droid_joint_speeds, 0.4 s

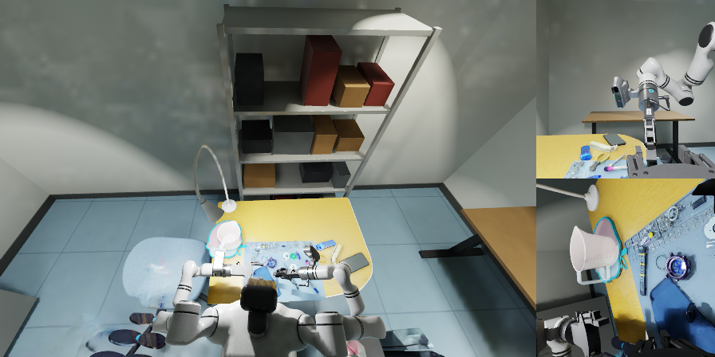R joints 7 90 -88 -119 -84 -84 225, 225 -69 133, 8 79 -60, -16 -59 -79, 13. L joints 1 -108 94 90 63 84 -88, 224 8 173, 4 -100 -1, -100 -4 1, 54. Camera -66 -17 1199, 64 2 -77, 6 -100 3

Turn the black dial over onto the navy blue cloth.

[0.78, -0.17, -0.36, -0.30, -0.49, -0.21, 1.12, 0.63, -0.06, 0.09, -0.04, -0.15, -0.11, 0.12, 0.10, 0.14]
